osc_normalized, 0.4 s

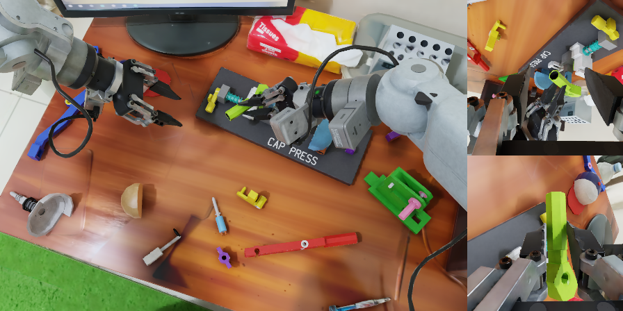R 553 89 114, -4 79 -61, 42 56 71, 17. L 498 196 146, 17 -66 -73, 92 37 -13, 49. Camera 240 4 842, 29 10 -95, 32 -95 0

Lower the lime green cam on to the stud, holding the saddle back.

[0.000, 0.000, 0.000, 0.000, 0.000, 0.000, 1.00, 0.256, -0.183, -0.124, -0.023, -0.074, -0.268, -0.07]
